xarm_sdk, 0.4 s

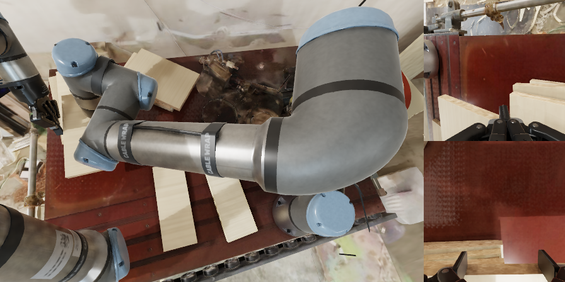R 414 208 109, -1 18 -98, -100 -3 0, 88. L 415 339 125, -58 -7 -81, 81 3 -59, 0. Camera 88 0 747, 31 -18 -93, -23 -97 11
right.set_servo_cartesian([414.2, 208.0, 108.6, 179.7, 10.1, -88.1])
right.set_gripper_position(850)
left.set_servo_cartesian([414.5, 339.1, 125.3, -144.1, 2.1, 93.9])
left.set_gripper_position(0)

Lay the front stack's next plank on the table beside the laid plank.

right.set_servo_cartesian([377.9, 203.4, 114.0, 180.0, 11.1, -87.7])
left.set_servo_cartesian([380.1, 324.4, 126.3, -144.0, 2.6, 93.4])
